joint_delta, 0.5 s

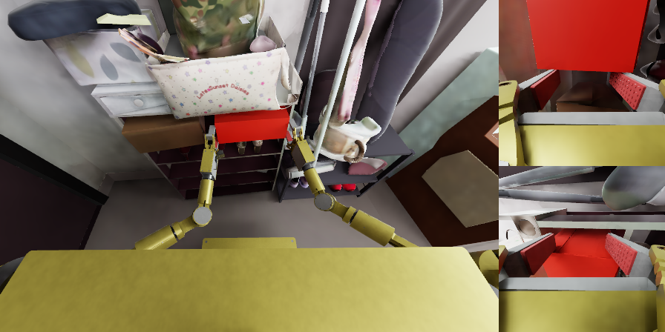R joints -90 79 -137 83 -119 -38 37, 622 -177 70, 95 27 16, 16 3 -99, 72. L joints -86 -95 142 -78 117 54 -21, 587 145 70, 99 -5 17, 17 0 -99, 73. Torso joints 10. Base. Camera 63 -2 596, 56 0 -83, -1 -100 0

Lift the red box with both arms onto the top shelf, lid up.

R506501498494499501508499 L490503507508489505493499 B500500500
